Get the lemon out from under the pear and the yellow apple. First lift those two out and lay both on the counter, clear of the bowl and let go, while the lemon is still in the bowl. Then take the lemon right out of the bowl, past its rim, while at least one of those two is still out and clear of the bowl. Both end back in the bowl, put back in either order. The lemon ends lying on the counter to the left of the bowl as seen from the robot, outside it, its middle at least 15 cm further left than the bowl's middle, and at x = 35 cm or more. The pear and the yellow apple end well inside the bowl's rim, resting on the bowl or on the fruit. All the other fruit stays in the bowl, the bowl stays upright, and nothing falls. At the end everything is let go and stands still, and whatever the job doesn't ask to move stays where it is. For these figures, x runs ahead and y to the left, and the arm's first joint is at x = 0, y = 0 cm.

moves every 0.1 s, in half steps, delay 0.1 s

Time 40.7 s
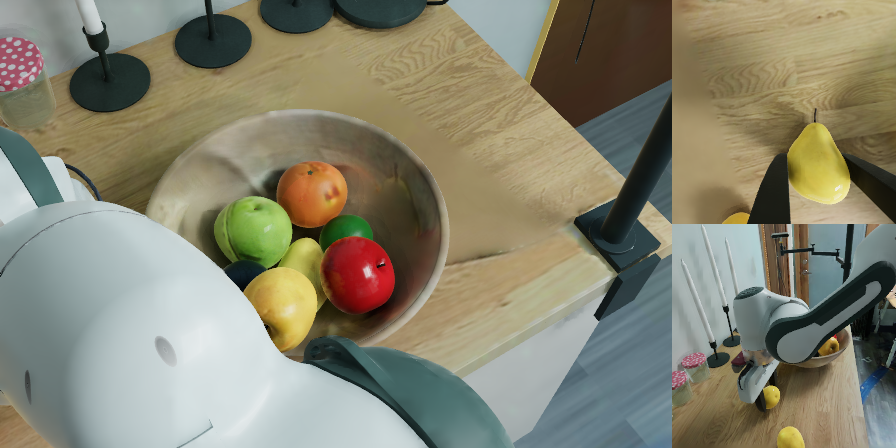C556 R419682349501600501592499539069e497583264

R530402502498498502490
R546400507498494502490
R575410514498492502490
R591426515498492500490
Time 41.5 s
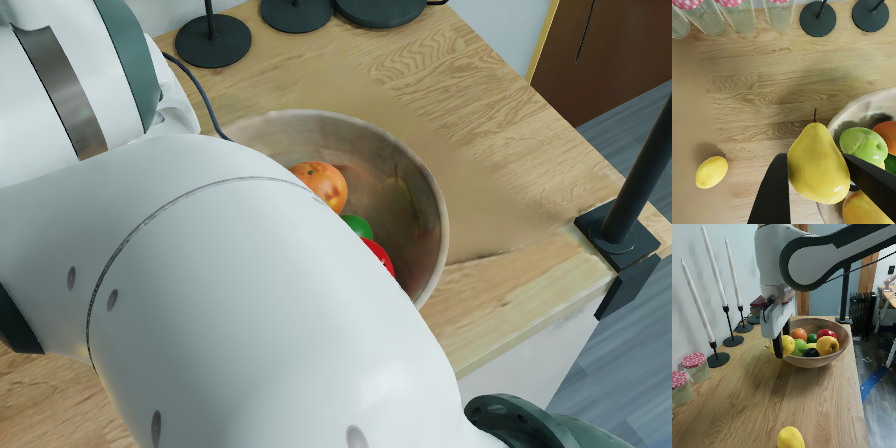C556 R453654357501600500588499547069e511573254

R613484521500490502490
R613484523500492502490
R603484518500494502490
R593484515498494502490
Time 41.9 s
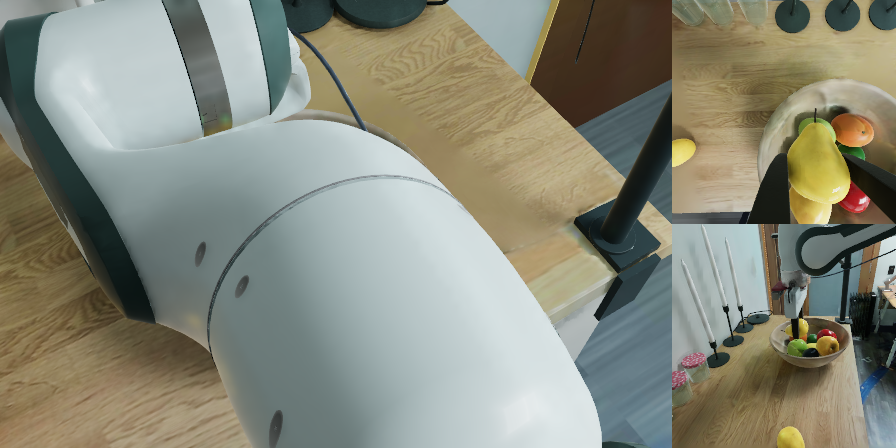C556 R477652362501600500586499552069e517571250

R575486512
R565488512500496502490
R546490507
R536492504
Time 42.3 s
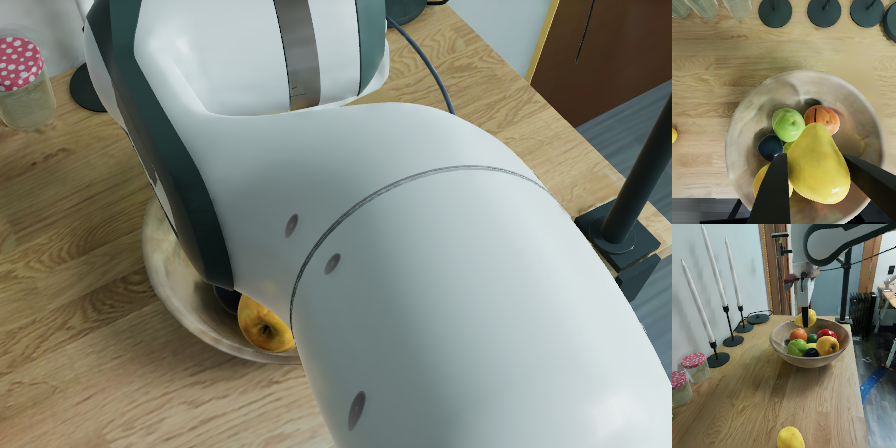C556 R491650366501600500584499554069e519570250

R516494499
R504496496
R496496496
R498496496
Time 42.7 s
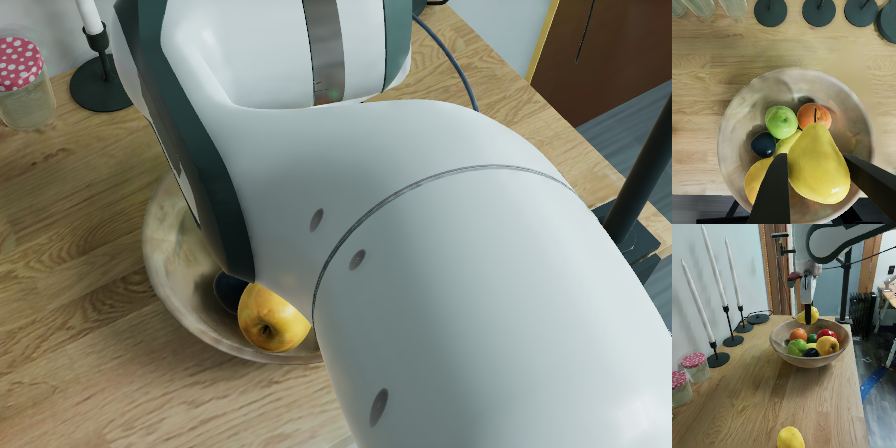C556 R493649366501600500584499554069e520570249

R500496496
R500496496
R500496496
hold
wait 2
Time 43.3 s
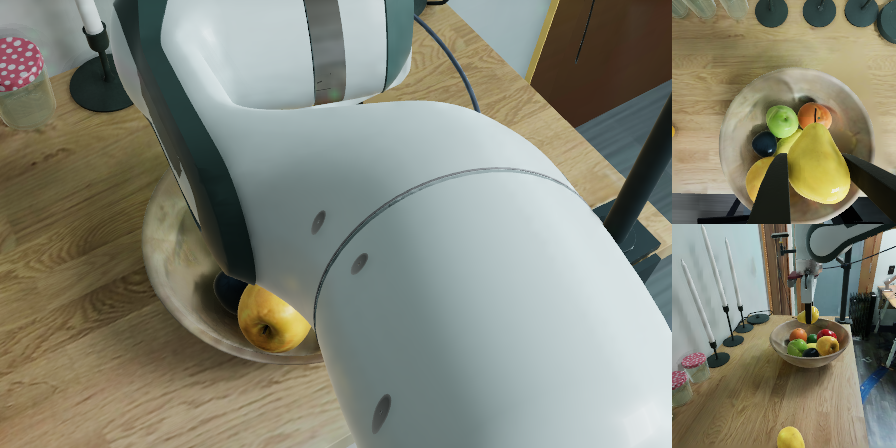C556 R493649365500600500584500554069e520570249

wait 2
R500516502
R500532502
R500552502
R500560504
R500556502
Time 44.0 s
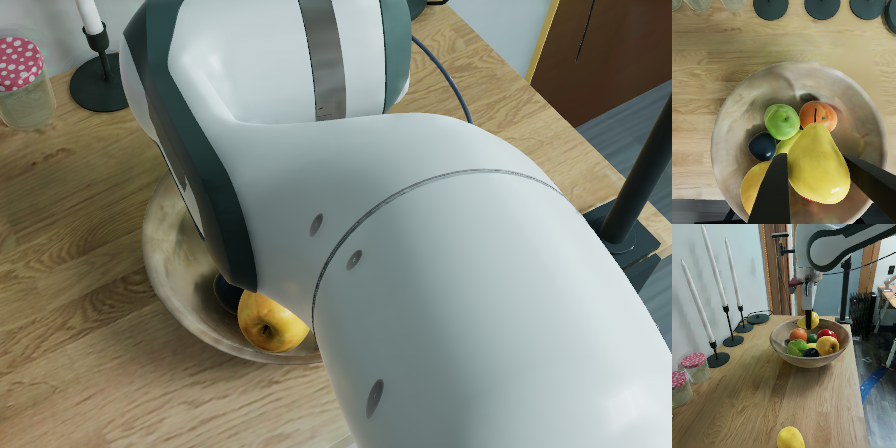C556 R493658365500600500584500554069e520570250

R500550502
R500536502
R500530502
R500522502
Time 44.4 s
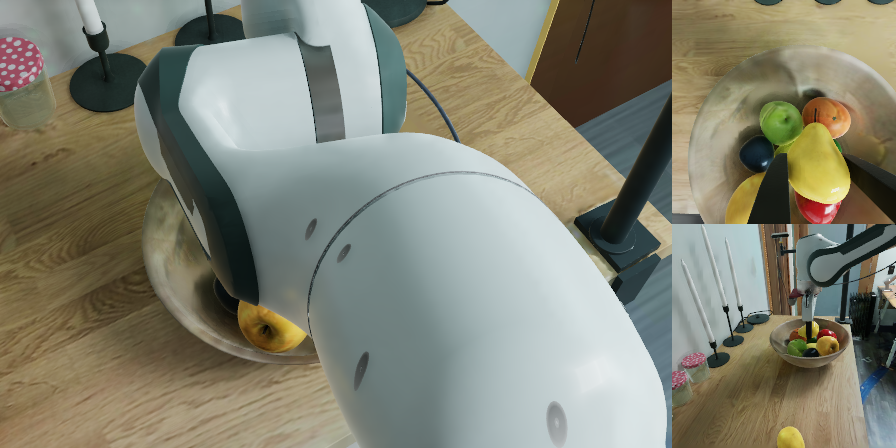C556 R493666365500600500584500554069e520571252

R500518502
R500518504
R502520504
R502516506500500500514
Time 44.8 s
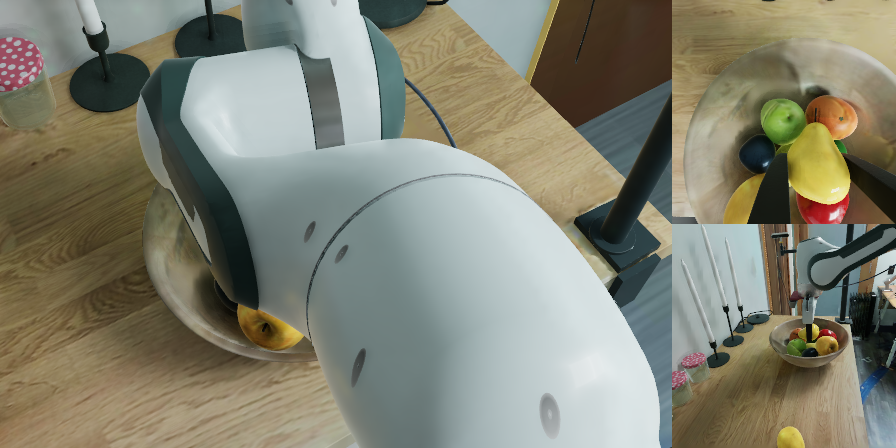C556 R493668365500600500584500554069e520571252

R502512506500500500512
R502510504500500498510
R500502502
hold
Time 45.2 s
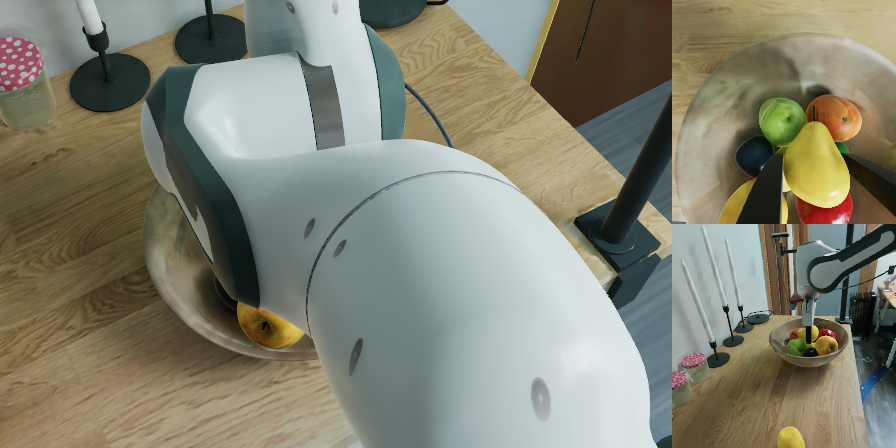C556 R493669365500600500584500554079e519571253

hold
hold
hold
hold
hold
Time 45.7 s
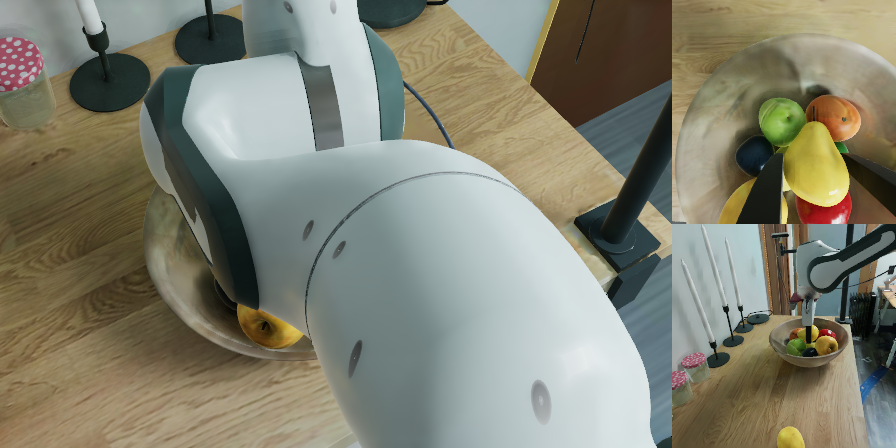C556 R493670365500600500584500554079e519571253

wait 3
R500480502
R500460502
R500430496
R498416492
R495412482
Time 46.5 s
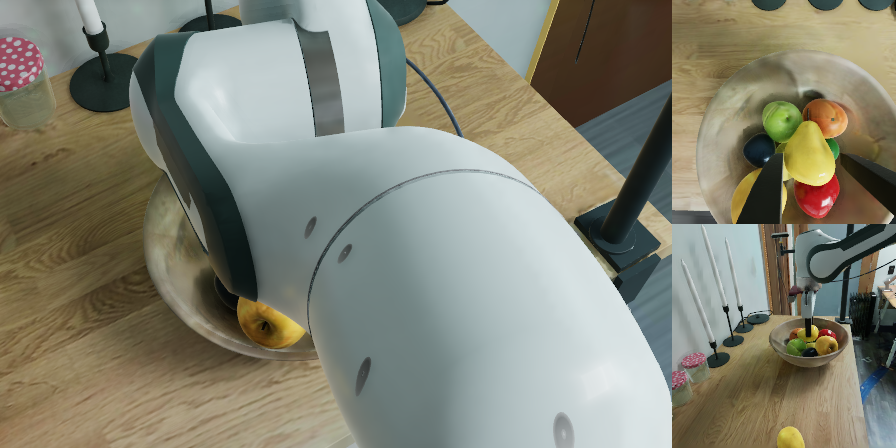C556 R493657365500600500584500554080e520570250

R491416475
R488432469
R488442469
R492462473
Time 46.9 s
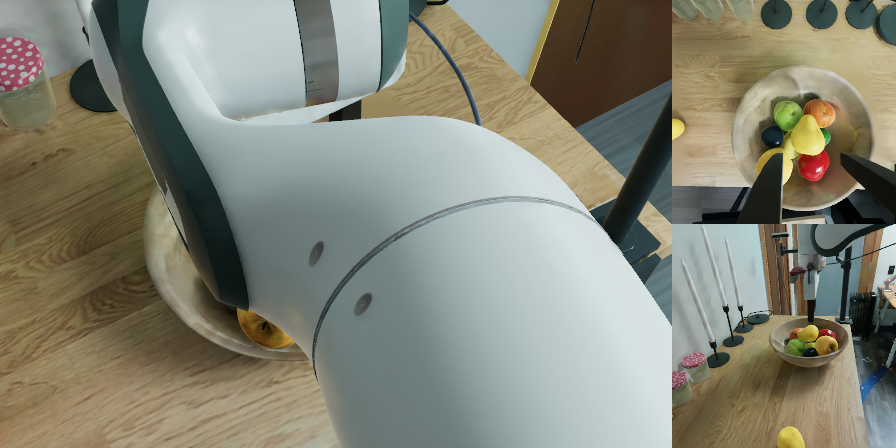C556 R491642360500600500584500554080e521568244

R493470480
R497486490
R498494496
hold
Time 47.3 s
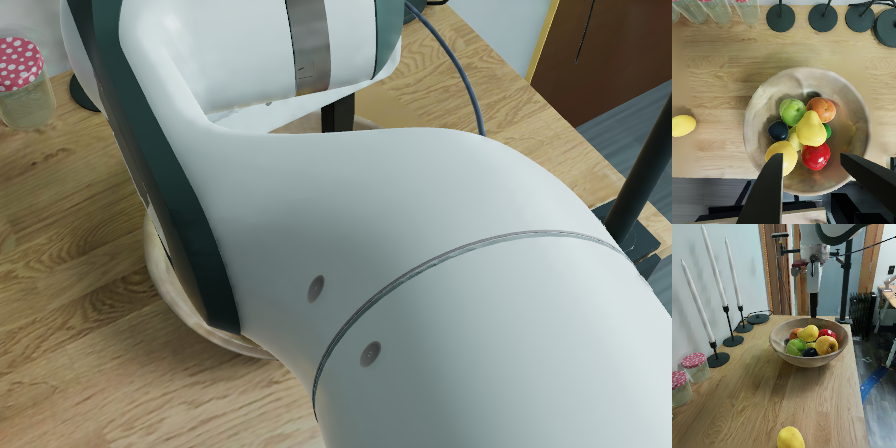C556 R490638357500600500584500554080e521567241

hold
hold
hold
hold
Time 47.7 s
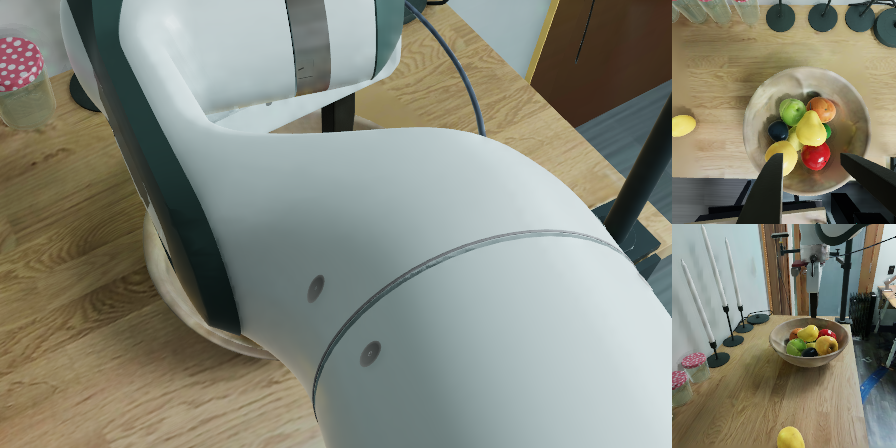C556 R490638357500600500584500554080e521567241

hold
hold
hold
hold
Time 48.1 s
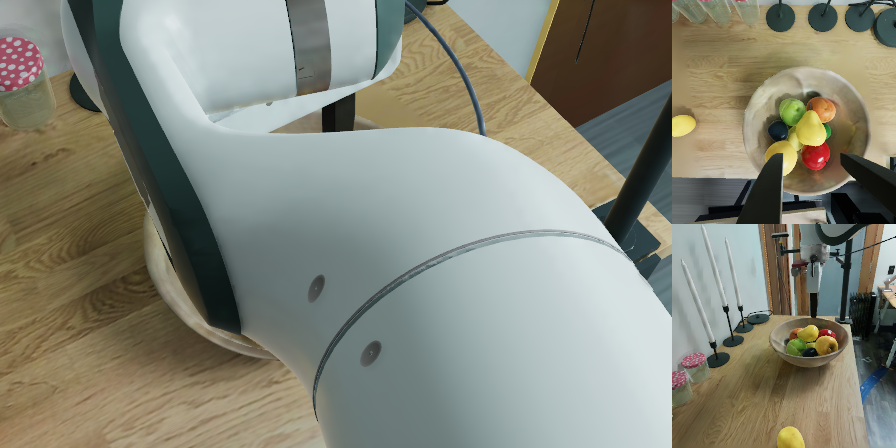C556 R490638357500600500584500554080e521567241

hold
hold
hold
hold
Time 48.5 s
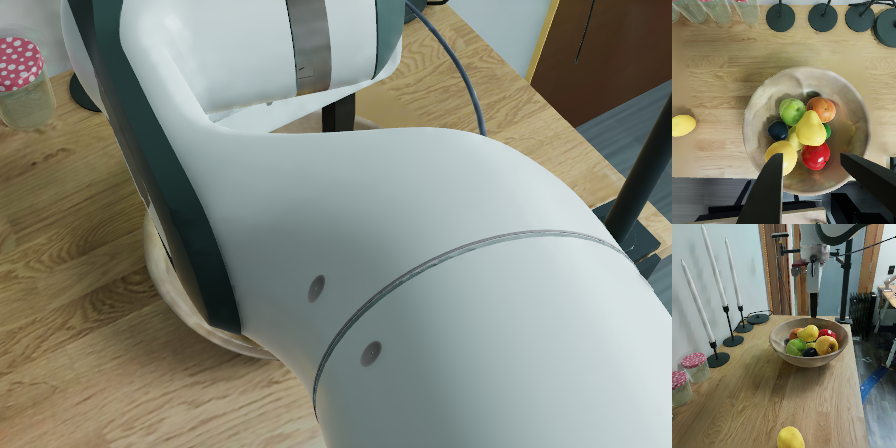C556 R490638357500600500584500554080e521567241

done
